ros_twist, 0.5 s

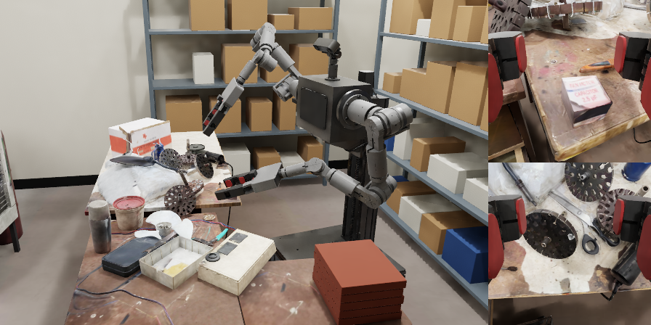R 480 -396 295, 55 -18 -81, -24 -97 5, 106. L 495 -76 90, 74 -56 -36, -59 -81 3, 106. Camera 1026 1679 889, -32 -88 -34, -94 34 0

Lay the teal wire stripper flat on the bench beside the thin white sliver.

right_twist: {linear: {x: 0.139, y: 0.192, z: -0.114}, angular: {x: 0.19, y: -0.17, z: 1.04}}
right_gripper: {position: 0.106}
left_twist: {linear: {x: 0.110, y: 0.088, z: 0.025}, angular: {x: 0.14, y: 0.26, z: -0.27}}
left_gripper: {position: 0.106}
